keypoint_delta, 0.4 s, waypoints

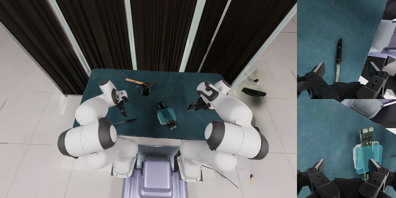R 333 1044 511, -45 89 -12, -86 -46 -23, 81. L -191 1069 505, 30 93 -20, 32 -29 -90, 85. Camera 1229, -1 86 50, 100 1 0

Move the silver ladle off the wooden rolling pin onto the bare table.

R500500500496498499504502501 L501502500500500499501500499
